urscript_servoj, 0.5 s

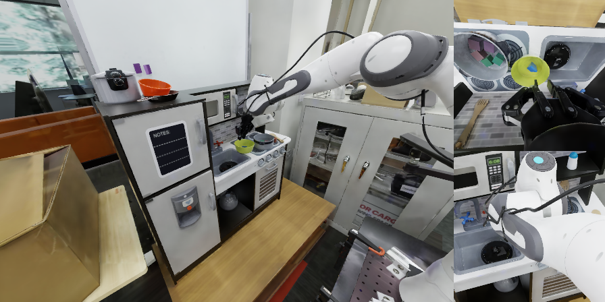R joints -34 47 29 -79 -19 139 -5, 800 -157 99, 34 5 -94, 0 100 5, 31. Camera 204 456 479, 67 -56 -48, -66 -75 -5
servoj([-0.5883, 0.8161, 0.4975, -1.3704, -0.3286, 2.4281, -0.0897])
rq_move(165)

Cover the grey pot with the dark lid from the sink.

servoj([-0.4225, 0.7207, 0.3868, -1.4930, -0.3914, 2.4799, 0.2582])
rq_move(159)
